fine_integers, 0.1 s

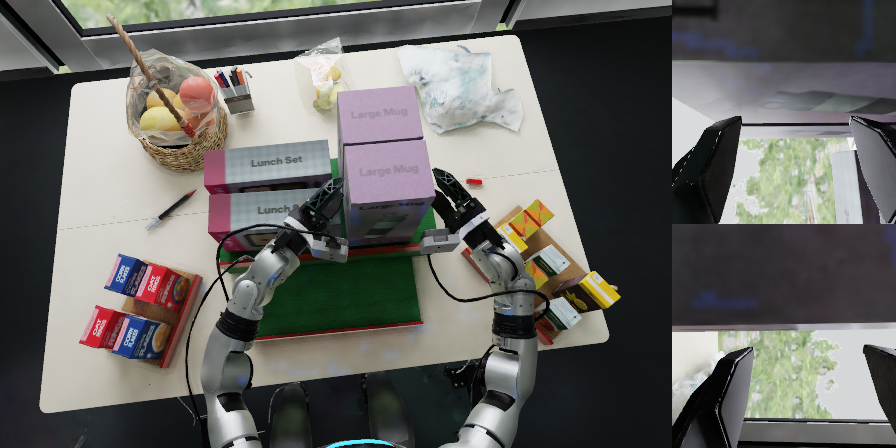R 451 -178 269, 87 50 -3, 3 1 100, 62. L 450 -15 268, 70 -72 -3, -3 1 -100, 62. Camera 177 5 926, 31 -1 -95, -9 -100 -1
45083,-17781,26865,9387,16078,15696,6205,45037,-1484,26819,-7405,17968,-17547,6162

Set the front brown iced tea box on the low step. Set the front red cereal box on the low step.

45039,-18877,28452,9315,15742,15824,6184,45067,-693,28583,-7367,17662,-17625,6174
